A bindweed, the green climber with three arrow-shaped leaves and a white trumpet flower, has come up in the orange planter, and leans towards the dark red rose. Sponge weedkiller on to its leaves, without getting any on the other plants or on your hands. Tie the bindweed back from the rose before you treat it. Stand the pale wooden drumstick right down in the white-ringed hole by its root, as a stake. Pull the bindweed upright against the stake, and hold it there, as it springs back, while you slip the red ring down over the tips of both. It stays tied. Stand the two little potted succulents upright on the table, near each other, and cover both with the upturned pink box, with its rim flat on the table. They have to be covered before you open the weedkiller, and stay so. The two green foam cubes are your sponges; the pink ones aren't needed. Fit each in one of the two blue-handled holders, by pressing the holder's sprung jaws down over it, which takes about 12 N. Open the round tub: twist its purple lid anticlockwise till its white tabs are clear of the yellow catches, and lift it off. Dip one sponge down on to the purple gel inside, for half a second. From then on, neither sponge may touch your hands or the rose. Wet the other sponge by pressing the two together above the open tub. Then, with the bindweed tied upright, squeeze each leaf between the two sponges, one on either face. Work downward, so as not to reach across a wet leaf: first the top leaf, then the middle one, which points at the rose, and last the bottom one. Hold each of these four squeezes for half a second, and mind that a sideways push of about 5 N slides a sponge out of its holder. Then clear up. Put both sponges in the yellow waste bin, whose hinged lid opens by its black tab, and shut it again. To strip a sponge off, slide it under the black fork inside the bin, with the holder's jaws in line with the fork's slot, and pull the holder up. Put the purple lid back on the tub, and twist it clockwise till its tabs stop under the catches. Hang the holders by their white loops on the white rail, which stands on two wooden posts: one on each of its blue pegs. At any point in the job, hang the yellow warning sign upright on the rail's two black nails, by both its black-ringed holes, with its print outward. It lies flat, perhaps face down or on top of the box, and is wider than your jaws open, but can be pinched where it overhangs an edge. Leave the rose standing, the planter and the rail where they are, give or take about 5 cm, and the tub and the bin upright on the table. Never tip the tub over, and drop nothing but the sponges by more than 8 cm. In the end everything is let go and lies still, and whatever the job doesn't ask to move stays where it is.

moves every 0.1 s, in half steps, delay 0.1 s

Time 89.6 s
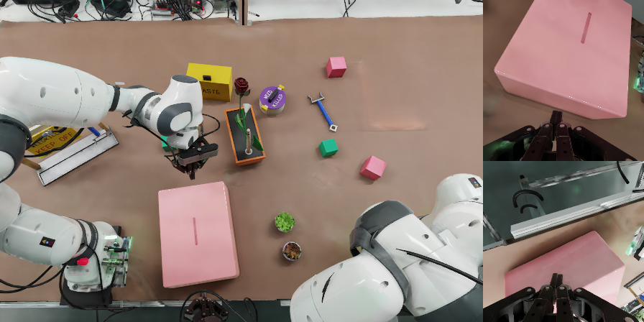C570 R471738229476578558407465509000e572626250 L457737320494586449413470461000e395596298

R501514520 L501518479
R502516522 L502518477
R503514516 L502516480
R503512510 L501512486
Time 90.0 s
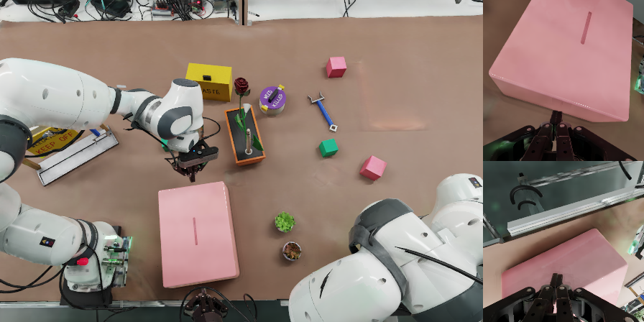C570 R471739232477578558407465509000e572626251 L457739318493586450413470461000e395596299

R504508505 L501510489
R504506502 L501508492
R504506502 L501508492
R504506502 L501508492
